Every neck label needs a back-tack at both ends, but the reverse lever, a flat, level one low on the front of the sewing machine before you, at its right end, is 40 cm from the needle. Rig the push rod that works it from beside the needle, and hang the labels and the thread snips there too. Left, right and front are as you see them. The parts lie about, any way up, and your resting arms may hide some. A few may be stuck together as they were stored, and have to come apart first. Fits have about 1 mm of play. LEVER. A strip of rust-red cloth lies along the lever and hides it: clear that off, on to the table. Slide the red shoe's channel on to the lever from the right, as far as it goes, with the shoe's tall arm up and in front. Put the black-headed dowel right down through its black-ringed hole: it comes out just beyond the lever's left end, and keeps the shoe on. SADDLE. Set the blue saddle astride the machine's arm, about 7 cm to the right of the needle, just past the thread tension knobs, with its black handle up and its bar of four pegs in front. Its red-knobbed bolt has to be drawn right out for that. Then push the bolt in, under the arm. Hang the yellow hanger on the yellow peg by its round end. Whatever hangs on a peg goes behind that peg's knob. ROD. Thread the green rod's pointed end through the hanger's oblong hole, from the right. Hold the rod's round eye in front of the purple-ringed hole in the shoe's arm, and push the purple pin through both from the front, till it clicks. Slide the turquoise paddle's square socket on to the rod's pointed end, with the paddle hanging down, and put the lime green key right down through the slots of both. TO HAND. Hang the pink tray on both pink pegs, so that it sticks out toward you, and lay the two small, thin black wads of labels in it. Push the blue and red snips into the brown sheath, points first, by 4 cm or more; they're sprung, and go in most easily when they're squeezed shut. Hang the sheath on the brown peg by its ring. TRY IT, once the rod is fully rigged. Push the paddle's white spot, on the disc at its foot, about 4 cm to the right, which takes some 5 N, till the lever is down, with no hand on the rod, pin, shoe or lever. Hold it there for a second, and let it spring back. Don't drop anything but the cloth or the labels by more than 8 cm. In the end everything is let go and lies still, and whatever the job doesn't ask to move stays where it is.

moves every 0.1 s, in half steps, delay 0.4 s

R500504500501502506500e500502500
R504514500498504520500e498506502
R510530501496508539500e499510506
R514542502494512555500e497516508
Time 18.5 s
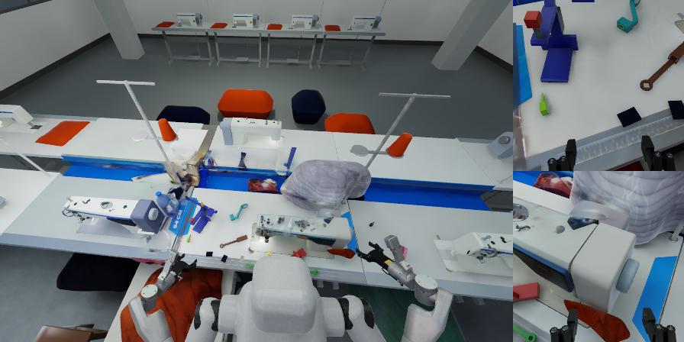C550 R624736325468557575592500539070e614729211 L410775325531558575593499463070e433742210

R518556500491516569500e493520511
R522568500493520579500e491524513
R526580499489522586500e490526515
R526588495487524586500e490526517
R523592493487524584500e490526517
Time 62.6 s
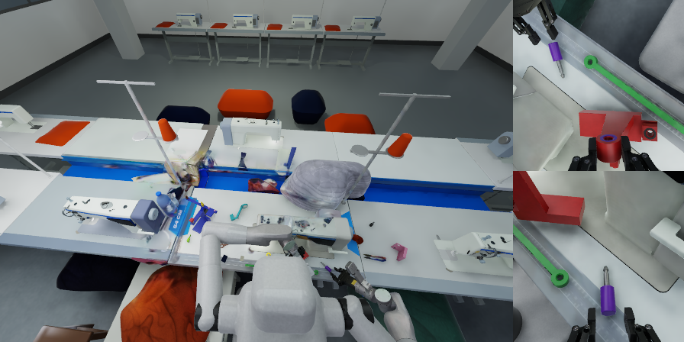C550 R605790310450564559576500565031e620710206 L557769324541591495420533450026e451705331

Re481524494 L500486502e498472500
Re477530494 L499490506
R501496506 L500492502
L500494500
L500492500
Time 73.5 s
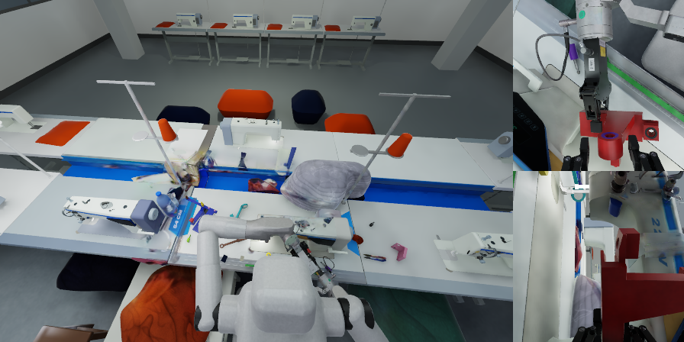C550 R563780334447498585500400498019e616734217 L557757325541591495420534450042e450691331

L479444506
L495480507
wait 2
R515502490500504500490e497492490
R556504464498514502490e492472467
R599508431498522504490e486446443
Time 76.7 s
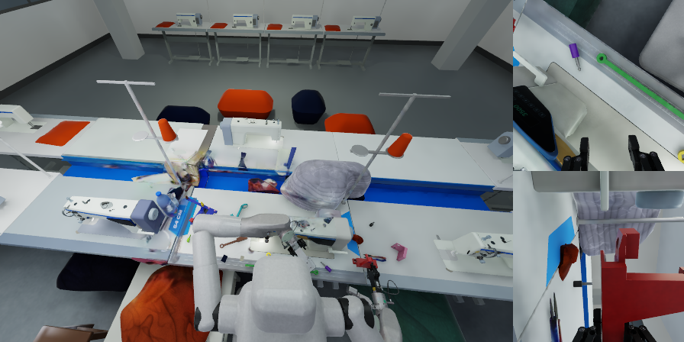C550 R651782321510501599500400501019e610729208 L553748325542591495420534450042e447688330

hold
hold
hold
R496502500
R494502499
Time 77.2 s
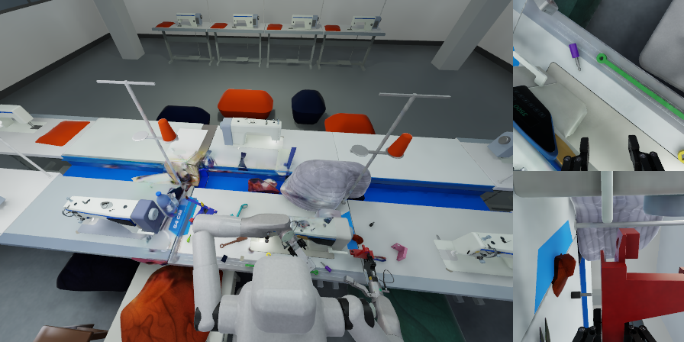C550 R651782332510500600500400500019e618728214 L553748325542591495420534450042e447688330

R492500499
R492502499
R492502499498498498490
R492500499
R494498501
R496498502
R494500501
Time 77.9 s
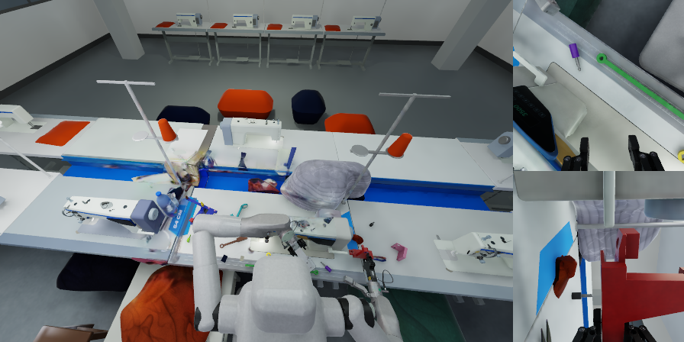C550 R650782332509501600500400501019e618728214 L553748325542591495420534450042e447688330

R492500501
R492500501
R492500501
R492500501
R494502501
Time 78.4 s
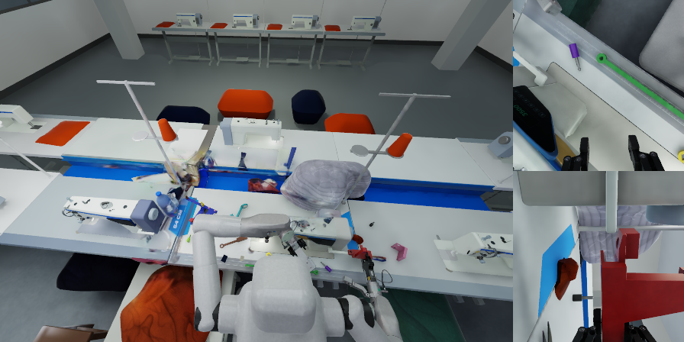C550 R648782332509501600499400501019e618728213 L553748325542591495420534450042e447688330

R494502499
R494502499
R492500501
R492500501
R492502501
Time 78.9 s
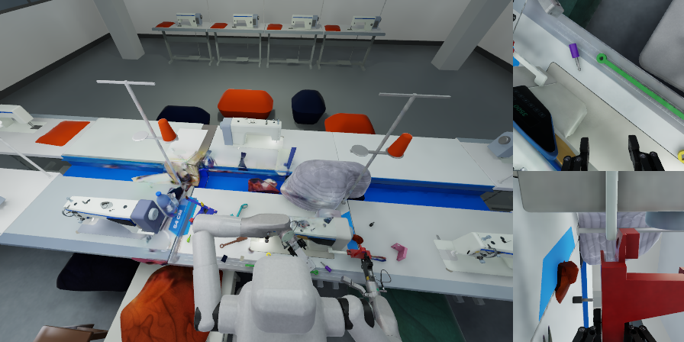C550 R647783332509502600499400502019e618728213 L553748325542591495420534450042e447688330

R492502501
R492502501
R490502501
R490502501
R490504501500500504490
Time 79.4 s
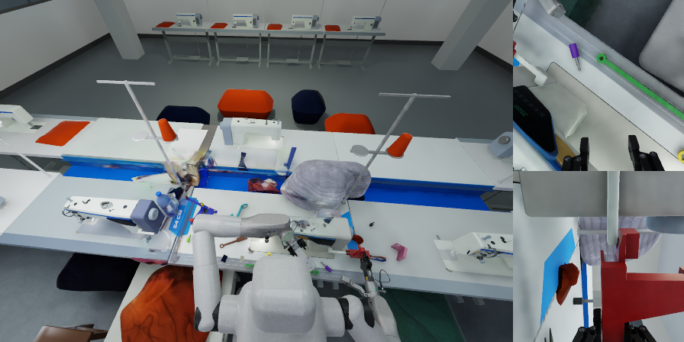C550 R646783332509501600499400501019e617728213 L553748325542591495420534450042e447688330

R490504499
R490504499
R490502501
R492502501
R492502501
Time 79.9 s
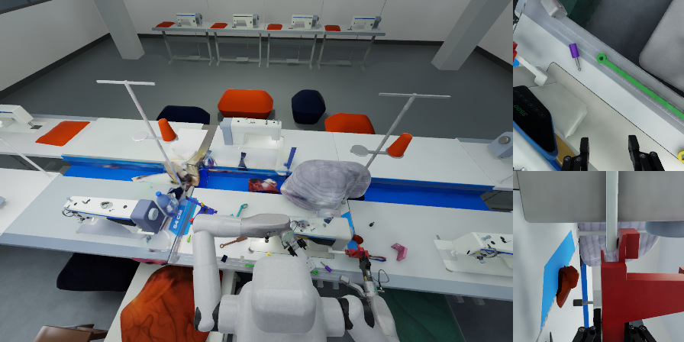C550 R645783332509501600500400501019e617728213 L553748325542591495420534450043e447688330

R492502499
R492502499
R492502499
R490502501
R490502501
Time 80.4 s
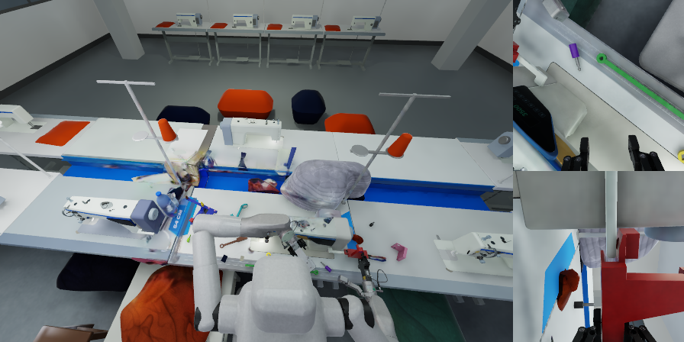C550 R643783333509501600501400501019e616729212 L553748325542591495420534450043e447688330

R492502499
R496502498
hold
hold
hold
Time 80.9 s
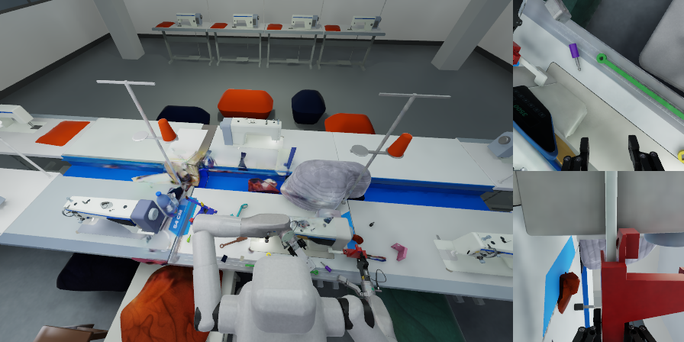C550 R642783333509501600501400501019e616729212 L553748325542591495420534450043e447688330

R486500500
R474500501
R470500503
R470498503
R470498503
R470498501
R472498503
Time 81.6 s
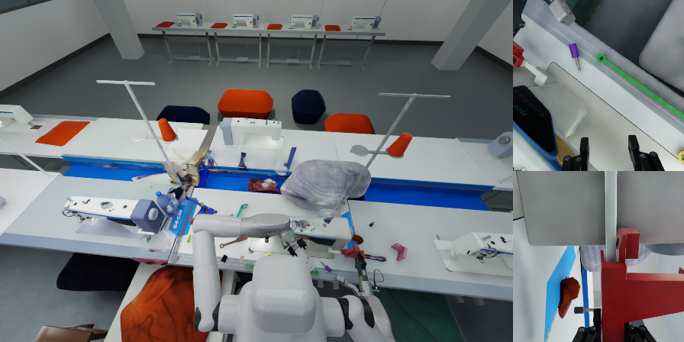C550 R639783333509501600501400501019e615729211 L553748325542591495420534450043e447688330

R472498503
R482498502
R482498502
R482498502
R482498502
